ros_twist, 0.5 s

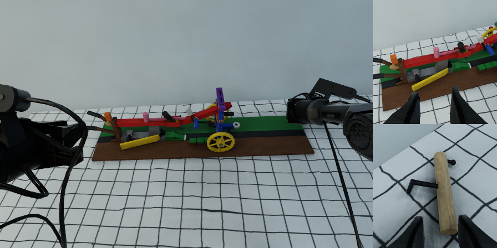R 559 -382 27, 54 -65 -53, -74 -67 7, 26. L 254 223 292, 85 -25 -46, -28 -96 0, 22. Camera -9 26 550, 72 3 -70, 0 -100 -5

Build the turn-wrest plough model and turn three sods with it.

right_twist: {linear: {x: 0.000, y: 0.002, z: 0.001}, angular: {x: 0.01, y: 0.00, z: 0.01}}
right_gripper: {position: 0.027}
left_twist: {linear: {x: 0.000, y: 0.000, z: 0.000}, angular: {x: 0.00, y: 0.00, z: 0.00}}
left_gripper: {position: 0.023}
